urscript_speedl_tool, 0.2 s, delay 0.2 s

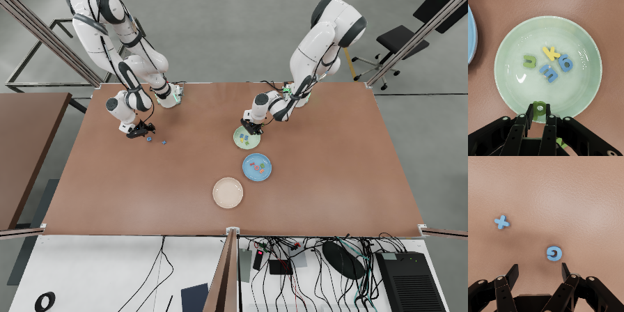R -641 1001 529, 1 100 2, -94 2 -33, 74. L 137 991 534, 0 100 1, -57 -1 82, 24. Camera 1051, -1 94 33, 100 1 0

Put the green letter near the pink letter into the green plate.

speedl(in_tool([-0.001, 0.001, 0.021, -0.01, -0.04, 0.01]), a=5) # right
rq_move(42) # right
speedl(in_tool([0.003, 0.007, 0.021, 0.00, 0.00, 0.00]), a=5) # left
rq_move(255) # left
